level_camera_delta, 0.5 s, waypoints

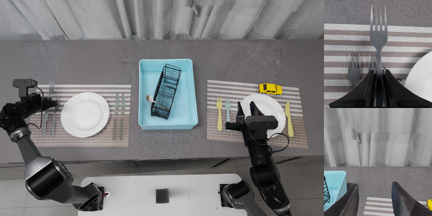R 289 669 276, -1 18 98, 100 -2 1, 37. L -461 865 374, 6 81 59, 100 -8 0, 6. Camera 958, 2 93 37, 100 -2 0

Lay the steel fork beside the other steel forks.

R500502501498500499499 L435551453501503502494
